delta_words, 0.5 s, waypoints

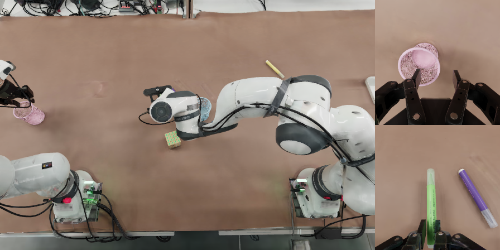R -129 984 454, -11 89 45, 97 0 23, 14. L -736 900 442, 0 100 0, 93 0 36, 56. Camera 1038, -1 94 35, 100 1 0

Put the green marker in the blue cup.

R right 95 up 122 near 27 tipnear 35 cw 6 tipright 7 close 14 L right 0 open 1
